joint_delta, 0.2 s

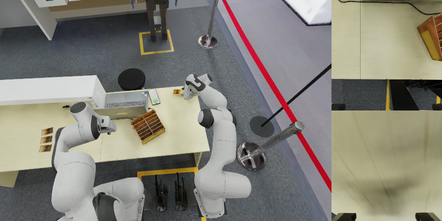R joints -14 73 18 -58 32 128 119, 778 -191 36, 13 66 -74, -98 22 2, 53. L joints 8 -34 11 -156 6 120 58, 325 363 331, -4 -2 -100, 2 -100 2, 78. Camera -84 9 1253, 49 -3 -87, -9 -100 -2

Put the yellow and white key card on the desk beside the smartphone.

R515509488511494521506497
